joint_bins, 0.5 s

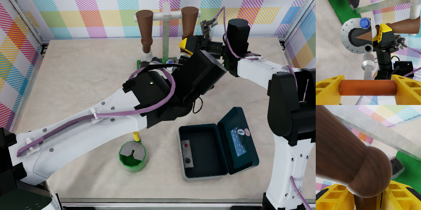R joints 9 128 91 19 -62 47, 531 -78 175, 31 94 -14, 40 -26 -88, 29. L joints -58 107 104 -43 -34 -114, 335 -70 259, 78 -20 -60, 55 -25 80, 64. Camera 1 -3 701, 49 2 -87, 0 -100 -2

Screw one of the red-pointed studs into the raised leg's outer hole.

128 128 128 128 128 128 0 128 128 127 129 128 128 142
